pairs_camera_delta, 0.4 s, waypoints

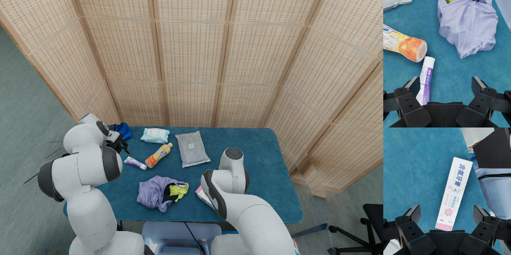R 161 318 995, -2 66 75, -41 68 -61, 80. L -397 182 1137, 43 72 55, -29 68 -67, 77. Camera 1146, 1 -66 -75

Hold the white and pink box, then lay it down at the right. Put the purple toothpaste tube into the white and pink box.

R: position x=-18 y=+44 z=+34 rotation rx=+0.3 ry=+7.9 rz=+9.0 grip=-1 | L: position x=-49 y=-21 z=+102 rotation rx=-3.1 ry=+15.4 rz=-3.3
